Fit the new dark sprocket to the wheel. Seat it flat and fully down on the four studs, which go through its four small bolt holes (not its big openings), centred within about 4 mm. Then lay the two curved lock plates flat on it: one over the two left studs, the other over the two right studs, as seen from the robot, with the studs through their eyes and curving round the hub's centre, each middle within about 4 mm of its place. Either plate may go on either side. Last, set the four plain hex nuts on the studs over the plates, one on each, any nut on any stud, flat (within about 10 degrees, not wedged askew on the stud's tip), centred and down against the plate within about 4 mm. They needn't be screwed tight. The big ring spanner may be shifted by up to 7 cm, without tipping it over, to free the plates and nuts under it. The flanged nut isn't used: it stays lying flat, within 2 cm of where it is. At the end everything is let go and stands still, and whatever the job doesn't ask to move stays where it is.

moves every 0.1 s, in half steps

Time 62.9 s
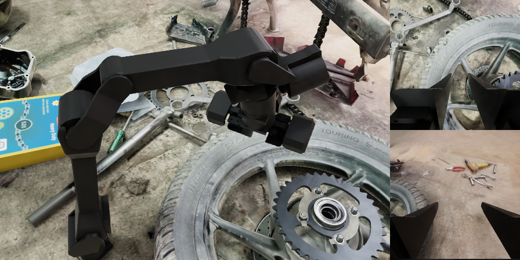C546 R656609278546566560579502438086 L530628369515593534591500459032

L454538610499428502500
L452540609499428502500
L454540610499428502500
L454540610499428502500
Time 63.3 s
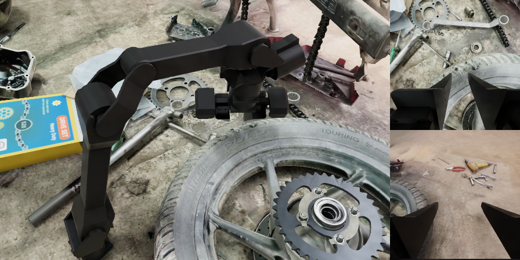C546 R656609278546566560579502438086 L521636392496593537600501508032

L454538610499428502500
L453540607499428502500
L454552610500430500500
L454562610500434500500
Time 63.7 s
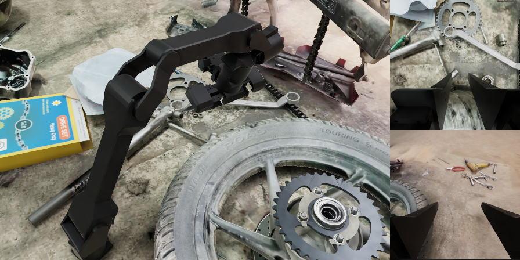C546 R656609278546566560579502438086 L512646414478593530584502554032

L458582601500446500496
L461594591501456498500
L471596571502470497494
L479588557504480498500
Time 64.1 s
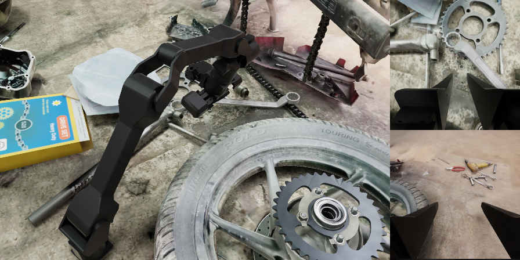C546 R656609278546566560579502438086 L505662429471593524567501575027

L490550529503490499500
L498516508
hold
hold
